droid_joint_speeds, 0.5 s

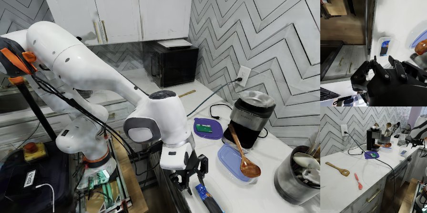R joints -41 -22 -13 -150 -19 152 54, 293 -407 121, 16 -38 -91, 98 -1 18, 48. Camera 100 -542 611, 36 72 -59, 89 -46 -2

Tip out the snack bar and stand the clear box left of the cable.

[-0.06, 0.06, 0.04, 0.03, -0.04, 0.07, 0.17, 0.45]
